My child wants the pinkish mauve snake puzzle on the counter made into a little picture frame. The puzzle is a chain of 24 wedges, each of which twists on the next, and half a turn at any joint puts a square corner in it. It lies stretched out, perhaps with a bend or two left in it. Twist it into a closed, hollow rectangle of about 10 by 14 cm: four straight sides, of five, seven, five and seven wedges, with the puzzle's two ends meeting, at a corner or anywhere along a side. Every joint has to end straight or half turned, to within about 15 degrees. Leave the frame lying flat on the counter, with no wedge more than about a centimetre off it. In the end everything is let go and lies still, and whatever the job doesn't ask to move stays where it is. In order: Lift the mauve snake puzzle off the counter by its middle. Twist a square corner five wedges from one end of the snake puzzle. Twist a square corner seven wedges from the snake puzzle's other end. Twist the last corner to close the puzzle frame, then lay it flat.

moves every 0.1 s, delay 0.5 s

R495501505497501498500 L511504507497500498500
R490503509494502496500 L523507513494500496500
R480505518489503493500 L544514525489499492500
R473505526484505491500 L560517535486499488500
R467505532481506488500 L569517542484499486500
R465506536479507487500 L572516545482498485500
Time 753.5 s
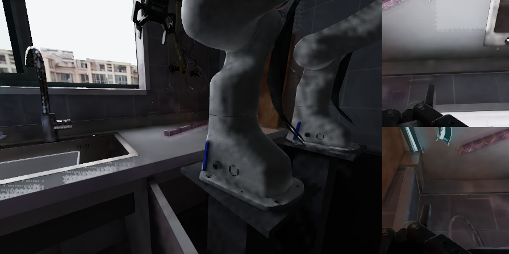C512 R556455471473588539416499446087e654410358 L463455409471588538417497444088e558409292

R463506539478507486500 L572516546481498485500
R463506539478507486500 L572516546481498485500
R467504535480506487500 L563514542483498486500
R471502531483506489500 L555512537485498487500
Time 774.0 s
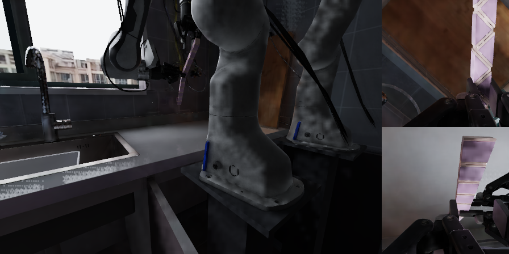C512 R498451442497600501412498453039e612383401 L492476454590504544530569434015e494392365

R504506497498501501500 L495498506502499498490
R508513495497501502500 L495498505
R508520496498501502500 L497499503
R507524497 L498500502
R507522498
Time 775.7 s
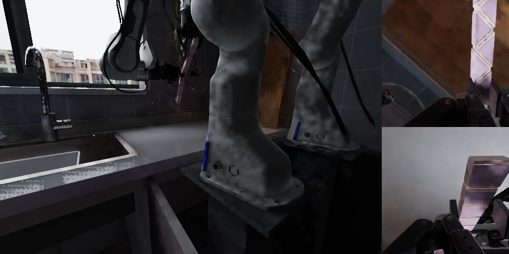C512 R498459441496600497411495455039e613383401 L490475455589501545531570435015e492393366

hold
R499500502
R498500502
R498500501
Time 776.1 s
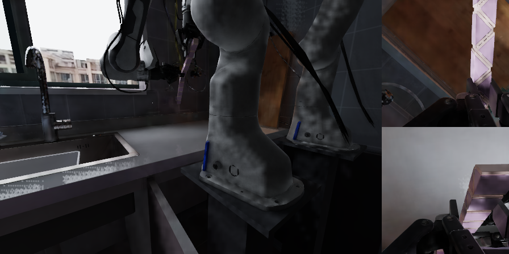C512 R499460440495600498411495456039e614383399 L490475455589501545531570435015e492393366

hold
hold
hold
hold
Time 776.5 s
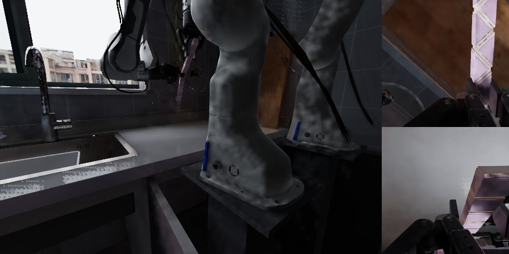C512 R499460440495600498411495455039e614383398 L490475455589501545531569435015e492393366

hold
hold
hold
hold
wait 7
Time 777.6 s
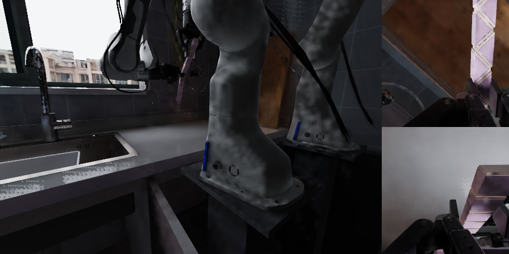C512 R499460440495600498411495455039e614383399 L490475455589501545531570435015e492393366

hold
hold
R498498503501500499500
R494496506502499498500
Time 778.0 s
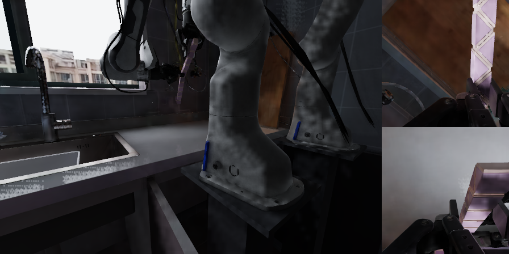C512 R499460440495600498411494455039e614383399 L490475455589501545531570435015e492393366

R494497506
R497498506502500497500
R501500505501500497500
R504500504501501497500
R506500504502501497460
R506500504502501498460
R506500504502501498464
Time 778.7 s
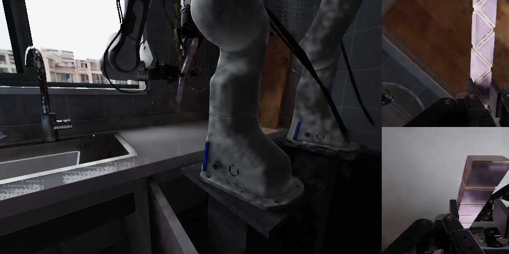C512 R496459441494600498412494453039e613383400 L490475455589501545531570435015e492393366

R506499503502501498474
R506499503502501498476
R506499503502501498476
R506499503502501498476
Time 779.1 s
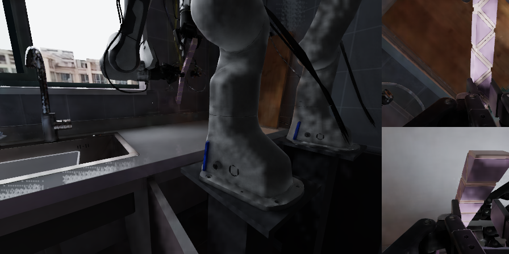C512 R496459441494600498412494453031e612383401 L490476455589501545531569435015e492393366

R506500503
R506500503
R505500503
R505499503
R503499502502487498490
R501499501503473499490
R501499501503452499490
R500499500503437500490
R499500500503428500490
R499500500503425500490
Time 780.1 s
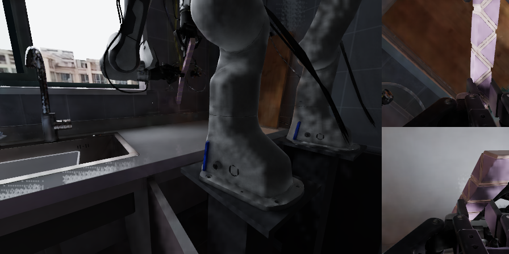C512 R496459441495600498413495451024e612383401 L490476455589501545531570435015e492393366

R498500500503444500490
R498500500503443501490
R498501500503436501490
R498501500503427501490
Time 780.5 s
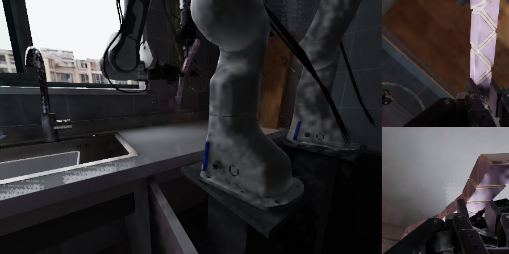C512 R497459442496600499443497418023e612383401 L490476455589501545531570436015e492393366

R497501500503425502490
R497501500503443501490
R497501501503442502490
R496501501503436502490
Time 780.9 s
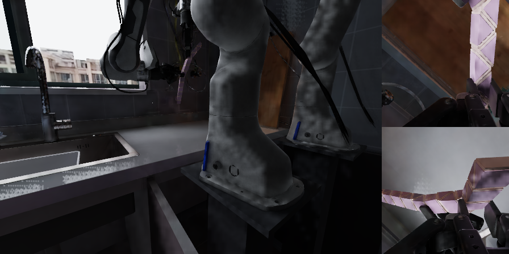C512 R497459442496600498503498400022e612383403 L490475455590501545531570436015e492393366

R496501502504426502490
R496501502504425502490
R496501502503443502490
R496501502503448502490
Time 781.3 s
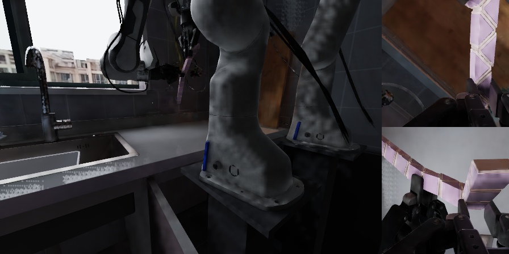C512 R498459442497600498564500423022e612383404 L490475455590501545531570436015e492393366

R496500503503449502490
R495500503503454502490
R495500502503461502490
R494500502502472502490
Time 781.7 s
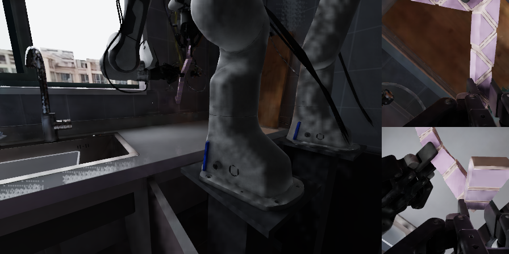C512 R497459442497600497599502488022e613383405 L490475455589501545531570436015e492393366

R494500502502480502490
R496501503501488502490
R497501504501493502490
R497501503501496502490
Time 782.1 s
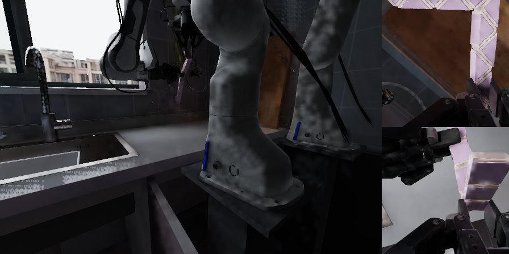C512 R497459442498600497596503529022e613383405 L490475455589501545531570435015e492393366

R497501503501497502490
R497501503501498502490
R497501503
R497501503
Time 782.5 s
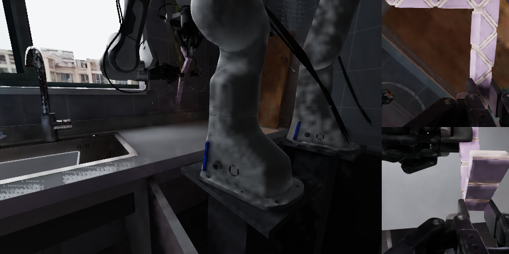C512 R497459442498600498589503546022e613383405 L490475455589501545532569435015e492393366

R497501503
R497501503
R497501503
R497501503
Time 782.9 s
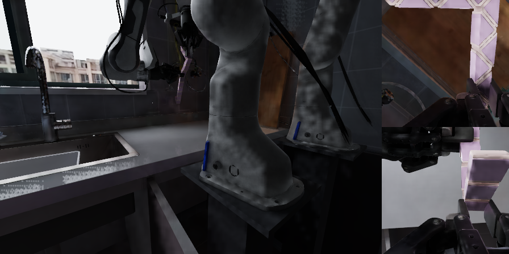C512 R497459442498600498588503548022e613383405 L490475455589501545532569435015e492393366

R497501503
R497501503
R497501503
R497500503
R497500503
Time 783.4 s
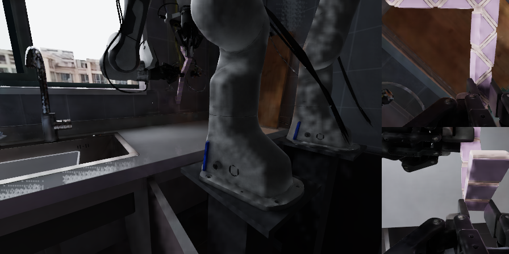C512 R498459442498600497587503549022e613383406 L490475455589501545532569435015e492393366

R497500503 L502499499501501500532
R498500502 L502499499501501500532
R498500502 L502499499501501500531
L500500499501500500521
R503500497 L498500499501500500512
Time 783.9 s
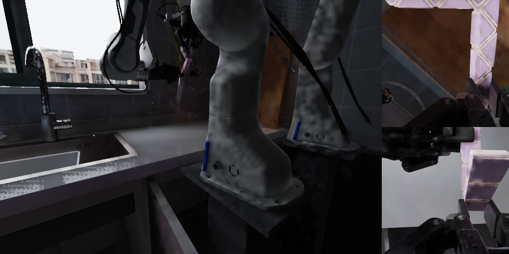C512 R497459442498600498587503549022e613383406 L490476455589501545532569435015e492393366

R504500496 L498500499
R504500496 L498500499
R504500496 L497500499
R504500496 L497500499
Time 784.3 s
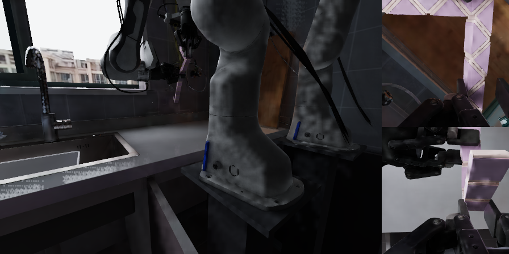C512 R496459444495600499587505549022e613383406 L491475455590501544531569435039e492393366

R504500496 L497500499
R504500496 L497500499
R504500496 L497500499
R503499496 L497500499
R503499496 L496505504501502499500
R503499497 L495510508502505498500
R503499497 L493517514503508496500
R503499497 L491523520504511494500
R503498497 L491526521504513494500
R503498497 L491527521503513494500
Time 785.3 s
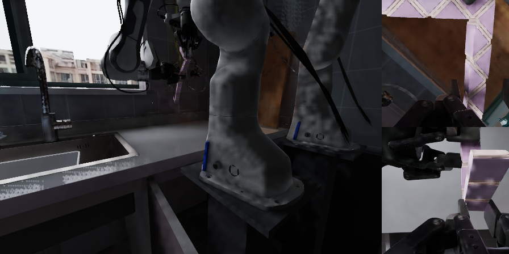C512 R496459444495600499587505549022e613383406 L491475455590501544531569435047e492393367

R502498497 L492523516503511496500
R502498497 L492518512502508497500
R502498497 L494513507502506499500
R502498498 L495509504501504500500
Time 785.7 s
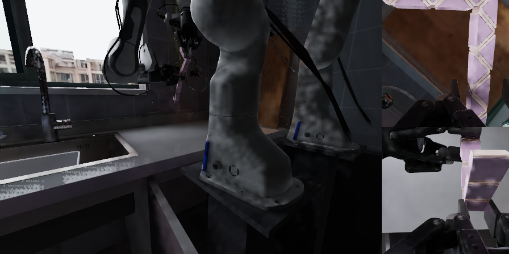C512 R496459444495600499587504549022e613383406 L490477458592497540531570435047e488397370

R501498498 L496507502501504501500
R501498499 L498506501501503501500
R501498499 L498506501501503500500
R501498499 L499506501501503500500
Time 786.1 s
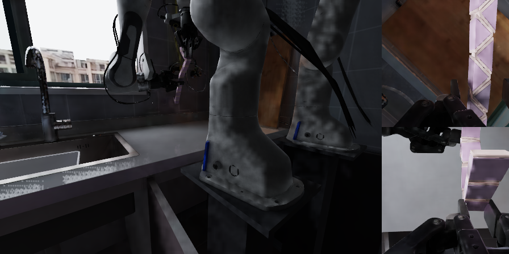C512 R496459443496600499587504549022e613383406 L489482462594492533529569434047e480404376

R501498499 L499506501501503500500
R501498499 L498507501
R501498499 L498507501
R501497499 L498507501
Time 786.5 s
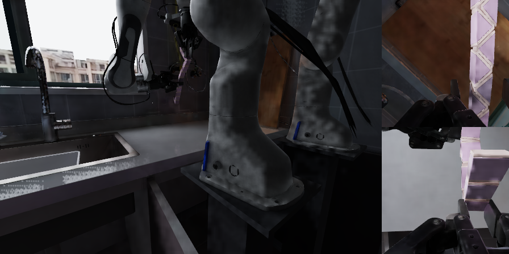C512 R497460443496600499587504549022e613383406 L488482462594492532529570434047e479406377

R500498499 L498507501
R500498499 L498507501
L499507502
L499505502
L500503501
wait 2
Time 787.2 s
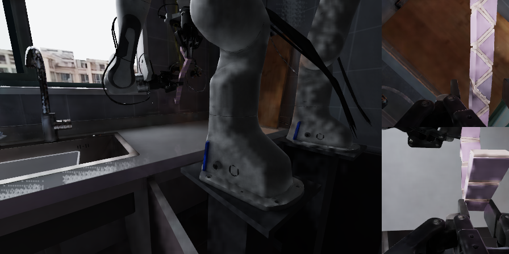C512 R497459443496600499587504549022e614383405 L488482462595491531528570434047e479406377

hold
hold
hold
hold
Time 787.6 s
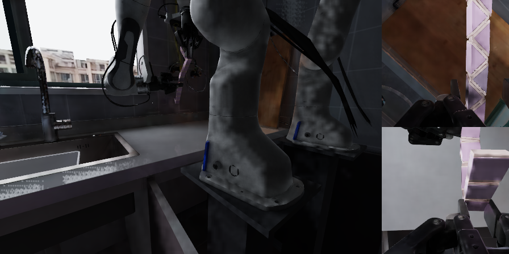C512 R497459443496600499587504549022e614383405 L488484463595491530527570434047e478408378

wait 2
L500499502500498503500
L499499504500497506500
L499499504500497505500
L500500504499497505500
L500501503499498504500
L501502502499498503500
L501503502499498503460
L501503502499498503460
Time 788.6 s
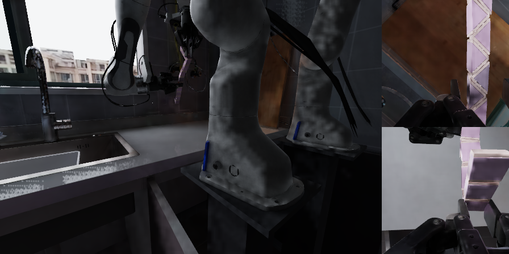C512 R497459443496600499587504549022e614383405 L488483463595492530526571435047e478408378

L501503502499498503460
L501503502498498503468
L501503502498498503478
L501503502498498502485
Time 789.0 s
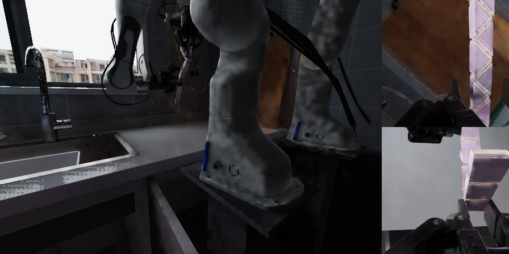C512 R497459443496600499587504549022e614383405 L488483463595492530526572435045e478407378

L501503502498498502485
L501503502498498502485
L501502502498498502490
L501502502498498502490
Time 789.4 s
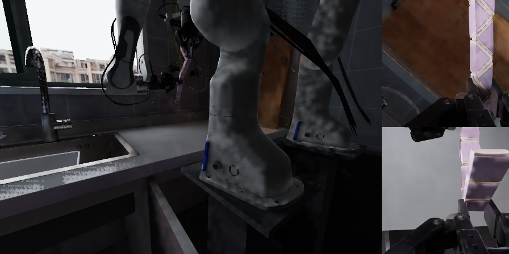C512 R497459443496600499587504549022e614383405 L488483463595493530526572435016e478407378

L501503501498498502490
L501503501498498502490
R499500500500499500517 L501503501498498502490
R499500500500499500517 L501503501498498502490
R499500500500499500517 L501503501498498502490
R500501500500500500510 L502499500
R501502500 L502496498
R501503500 L501496498
R501503500 L501496499
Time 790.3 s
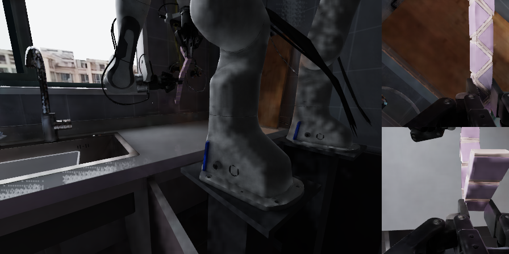C512 R497459443496600499587504549026e614383405 L487483464595493530525572435016e478407378

R501503500 L500497499
R501503500 L500497499
R501503500 L500497499
R501503500 L500497499
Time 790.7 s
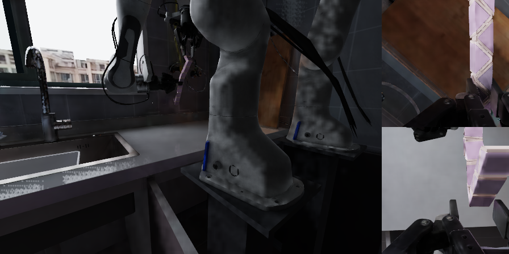C512 R497458443496600499587504549039e614383405 L488484464595495531525572435016e479406378

R502487501 L500497499
R502472501 L500497499
R502470502499509500500 L501497499492499495490
R502474503499518500500 L502497499484499492490
R503481504499533500500 L504497499472498486490
R503486505498544499500 L506497500463497482490
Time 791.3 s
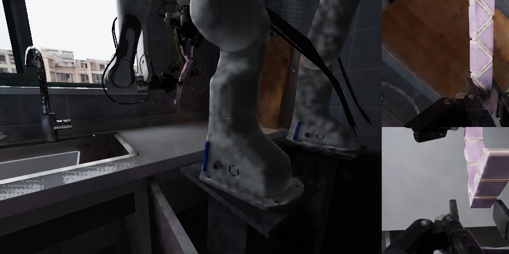C512 R497458443496600499587504549040e614383405 L488484464595496531525572435016e479406378

R503489504498551499500 L507496501457496479490
R503491504497554500500 L508496502454496478490
R503496504497556500500 L508497502453496478490
R503500504497556501500 L507497503452496478490
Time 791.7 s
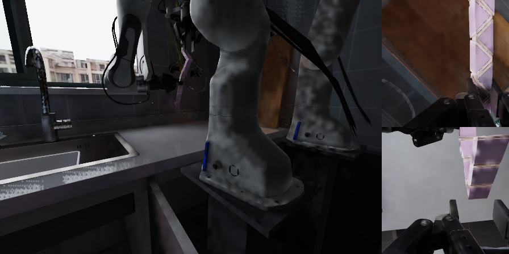C512 R497452443497600498593504535040e614383405 L489485463595495532528560425016e480405377

R504503505498557501500 L507498504452496478490
R504507504499557502500 L506499504451497479490
R504510504499557502500 L506500505451497479490
R504511505500557503500 L505501505452498479490
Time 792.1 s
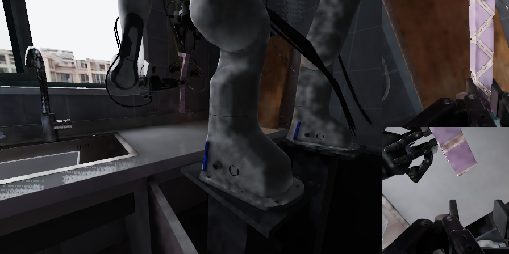C512 R498450444497600497599503489040e613383405 L491485461593491536537521409016e481404377

R504511506501557504500 L505502506452498478490
R504511506502557505500 L504503507452498478490
R505511506502557505500 L504505508451499478490
R506511506502557505500 L503505509451499478490
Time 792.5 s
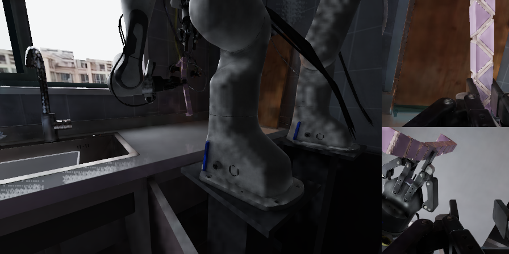C512 R499452446496600496572500431040e613383404 L493486461590492542535460416016e484401375

R506512506503557505500 L502506510452499478490
R506513507503557505500 L502506510452500478490
R506518507504557504500 L502507510452500477490
R506522508505557504500 L502508510452501477490
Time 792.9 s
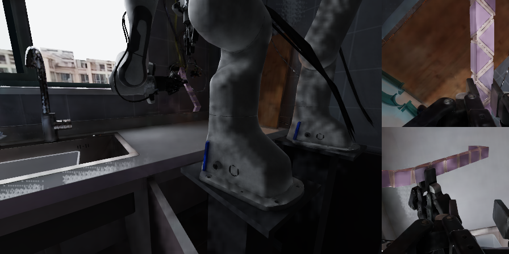C512 R500456447494600498522500402040e614383402 L495487461589495545522418447016e487399374

R506524509505552503500 L501508510455501478490
R507525510506548503500 L500508510459501480490
R507521511506540502500 L499508509466501483490
R506517511507533502500 L497508509471501485490
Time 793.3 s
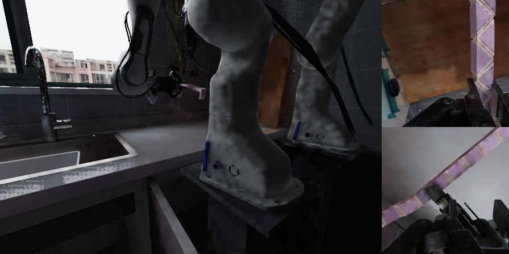C512 R501459447492600502471500404040e615383400 L496489462589498546504401488016e488399375

R505511510507524502500 L497508509478501488490
R504507509506518501500 L496508508484501491490e496510514
R504503508506511501500 L496507508490501494490e495510514
R503500508505506501500 L496506509495501495490
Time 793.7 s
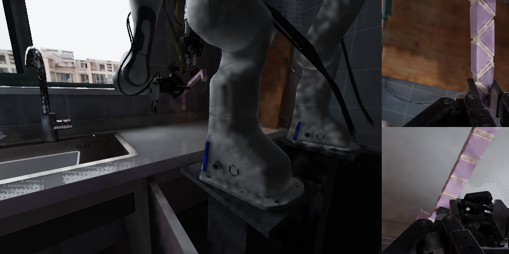C512 R501468447494600506423499436040e614384397 L498490463589500546481409536016e489399376

R502499508505503501500 L496503509498501496490
R502499508505501501500 L495502509499501496490
R502499508505500501500 L495501509499501496490
R502499507505500501500 L495501508499501496490
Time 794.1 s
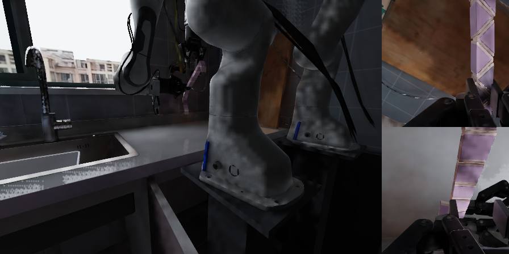C512 R502471448496600509412500453040e614384397 L498491463589501546474418551016e489399376

R502499507505500501500 L495501508500501496490
R502499507505500501500 L496501508500501496490
R502499507505500501500 L496501508500501496490
R502499507505500501500 L496501508500501496490
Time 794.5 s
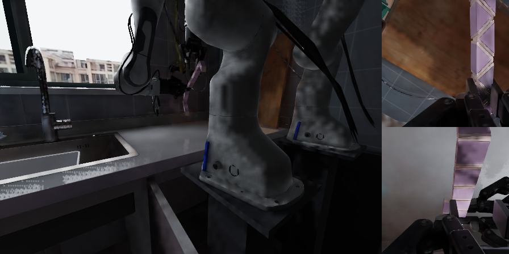C512 R502471448496600509410500456040e613384396 L498492463589502545474420554016e490399377

R502499506505500501500 L496501508500501496490
R502498503503500501500 L495501508500501497490
R502498501 L496500507500501497490
R501498501 L497500505
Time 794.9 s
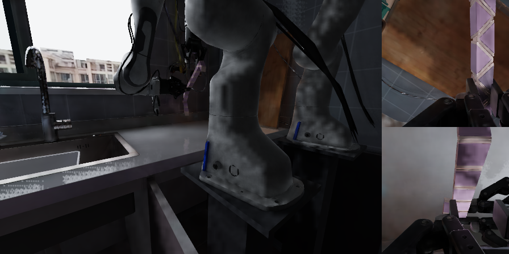C512 R502471448496599509410500457040e614384396 L498492463589502545474420554016e490399377

L498499503
L498498502
L498498502
L499498502
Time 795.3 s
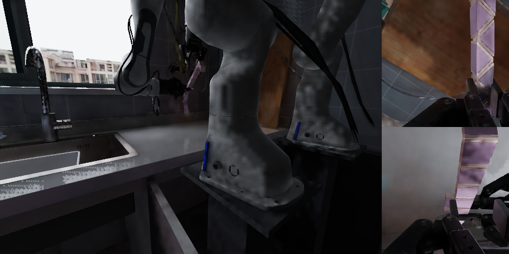C512 R502471449495599513410501457040e614384395 L497493464589501545473421555016e489400378

L499499502
hold
hold
hold
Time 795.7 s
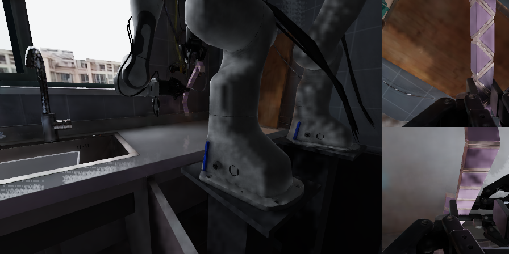C512 R502471449495599513410501457040e614384395 L497493464590500544473421555016e488401379

hold
R501508500500501500500 L500500500
R501516500499503500500 L500500498
R500520500
R499521500
R497517500
R496513500
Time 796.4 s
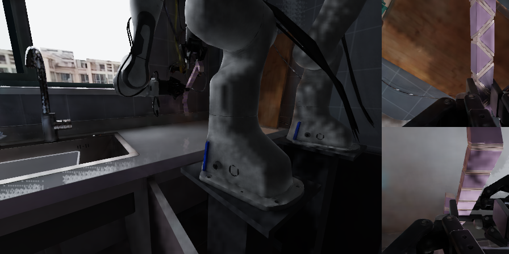C512 R502471450495599513410501457040e614384395 L497492465590499544472421555016e488401379

R496508500
R496504500
R496503500500500500460
R496502500500500500460
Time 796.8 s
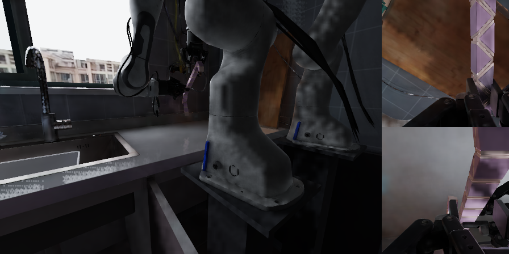C512 R503476450495599513409501459040e614384395 L497492465590499544472421555016e488401379

R496502500499500500463
R497503500499500500473
R497503500499500500477
R497503500499500500477
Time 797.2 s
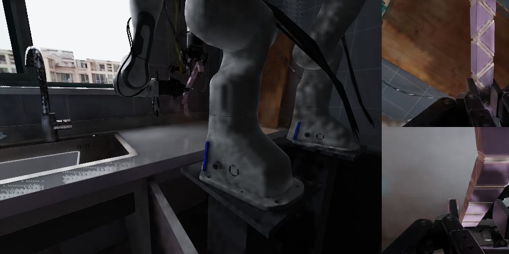C512 R503478450495599513409501459038e614384395 L497492465590499544472421555016e488401379

R497503500499500500477
R497503500
R497503500
R497502500
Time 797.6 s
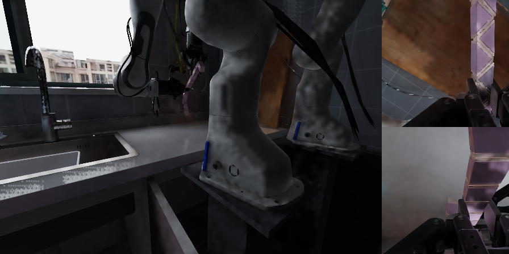C512 R503478450494599513409501459022e614384395 L497492465590499544472421555016e488401379

R497502500
R496502500500487498490
R494501499501473496490
R494501499502451494490
R495501500502436492490 Le505499503
R495501500502426491490 L502499500e506499504
R495500500503421490490 L502498500
R496500500503419490490 L503497501
R496499500503418490490 L503497501
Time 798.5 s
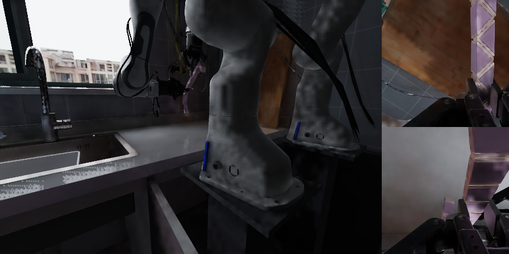C512 R503478450495599514416503446022e614384396 L496493464590499545472421555016e488401379

R496499500503417490490 L502497500
R495499500503419490490 L502497500
R495499500503439492490 L502497500
R495499500503439492490 L501497500
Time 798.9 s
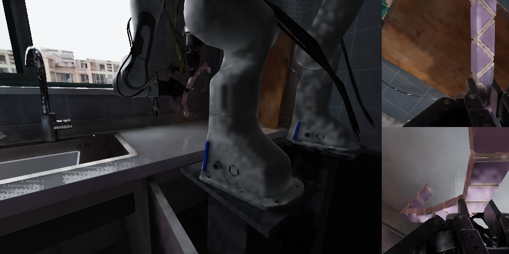C512 R503478450495599513480512403022e614383399 L496493464589500545472422555016e488401380

R495499500503434492490 L501497501
R495499500503425491490 L501497501
R495499501503424491490 L501497501
R495499501502442493490 L501497501
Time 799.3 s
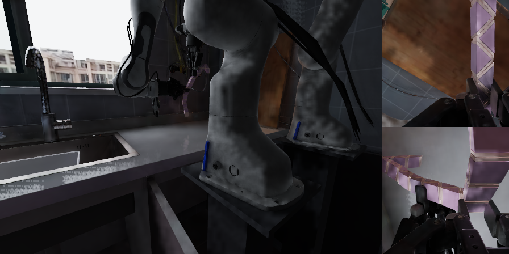C512 R503478450494599513546514412022e614383400 L497493464590500545472422555016e489401380

R495499501502447494490 L501497501
R495499500502448493490 L501497500
R496499500502453494490 L502497500e506499504
R496499500502460495490 L502497499e506499504
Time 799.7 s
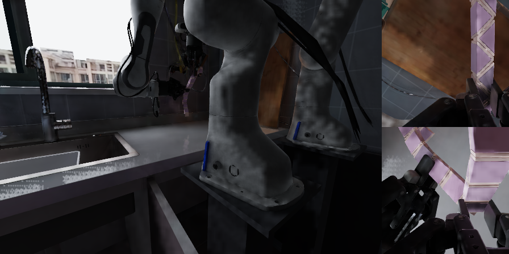C512 R503478450495599512591510459022e615383402 L497493464590500544472421555016e489401380

R497499500501471496490 L503498500
R497499500500479497490 L503498500
R497499500500486498517 L503498499
R497500500500491498517 L503499499
